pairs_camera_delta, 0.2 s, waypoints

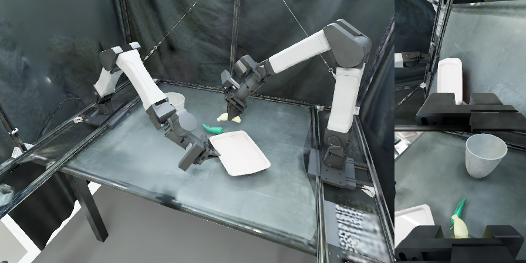R 134 -60 961, -65 60 47, 2 -61 79, 24. L 70 79 818, 81 54 22, -58 75 31, 4. Camera 599, 0 -80 -60

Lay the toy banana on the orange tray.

R: position x=+20 y=+12 z=-50 rotation rx=-1.5 ry=+1.9 rz=-1.1 grip=-24 | L: position x=+3 y=+23 z=+23 rotation rx=+0.8 ry=-0.6 rz=+1.2 grip=-4
